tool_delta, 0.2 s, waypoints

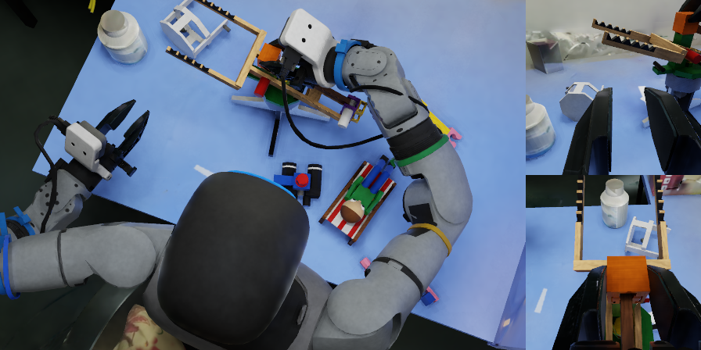R 11 791 351, -79 50 35, 40 -1 92, 27. L -181 818 276, 60 2 80, 80 0 -60, 23. Camera 1008, 0 98 22, 100 0 0

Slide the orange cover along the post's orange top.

R500500500500500500473 L500500500500500500499
